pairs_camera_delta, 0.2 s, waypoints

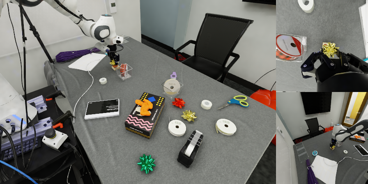R -190 -236 1089, 3 72 69, -66 -51 55, 57. Camera 611, -5 -73 -68

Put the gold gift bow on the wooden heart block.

position x=+4 y=+7 z=+8 rotation rx=-1.0 ry=+1.2 rz=-0.5 grip=-40
